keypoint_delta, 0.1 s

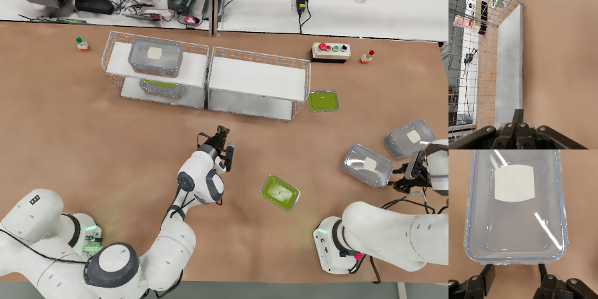R 780 1120 230, -29 94 17, 51 0 86, 56. L 69 1080 413, 41 56 72, -6 80 -59, 0. Camera 1176, 5 95 29, 100 -5 0

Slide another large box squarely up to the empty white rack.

R461499534499500489497500501 L500500500499504498500496503
